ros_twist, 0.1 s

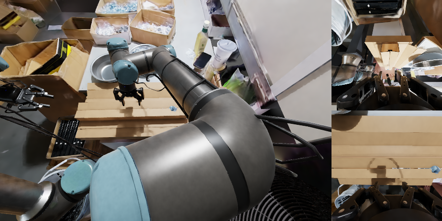R 334 60 130, -29 1 -96, -1 -100 0, 79. L 352 469 160, -3 -89 -45, 100 -4 0, 50. Camera -8 -88 754, 43 -5 -90, -5 -100 3

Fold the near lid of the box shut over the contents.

finished: true
